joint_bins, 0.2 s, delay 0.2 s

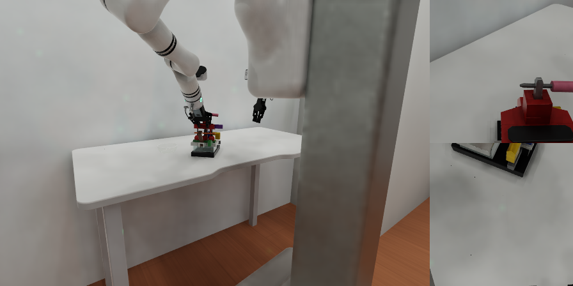R joints 44 62 -146 -102 81 54 -15, 290 -203 129, 7 20 -98, 92 -38 -1, 33. L joints -7 -80 -35 -111 -11 19 151, 299 94 132, 51 -56 -65, -74 -67 0, 28. Camera -428 576 273, 78 -58 -24, -60 -80 0

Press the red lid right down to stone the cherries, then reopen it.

128 128 128 128 128 128 128 139 114 130 127 120 119 147 123 86
